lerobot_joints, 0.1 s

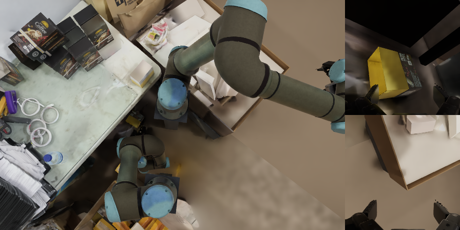R joints -97 -68 84 -96 -71 -40, -613 -359 186, 13 -35 -93, 51 -78 36, 88. L joints 15 55 51 105 -88 -228, 243 -145 -611, 25 -82 -52, -54 -56 63, 85. Camera -33 43 1172, 2 -17 -99, -99 -13 0
{"right_j1.pos": -97.0, "right_j2.pos": -68.1, "right_j3.pos": 83.8, "right_j4.pos": -96.4, "right_j5.pos": -71.2, "right_j6.pos": -40.2, "right_grip.pos": 100, "left_j1.pos": 14.8, "left_j2.pos": 55.3, "left_j3.pos": 51.2, "left_j4.pos": 104.6, "left_j5.pos": -88.4, "left_j6.pos": -227.6, "left_grip.pos": 97}

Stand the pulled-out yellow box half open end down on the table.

{"right_j1.pos": -97.0, "right_j2.pos": -68.1, "right_j3.pos": 83.8, "right_j4.pos": -96.4, "right_j5.pos": -71.2, "right_j6.pos": -40.2, "right_grip.pos": 100, "left_j1.pos": 18.8, "left_j2.pos": 56.3, "left_j3.pos": 44.8, "left_j4.pos": 109.6, "left_j5.pos": -91.9, "left_j6.pos": -218.9, "left_grip.pos": 97}
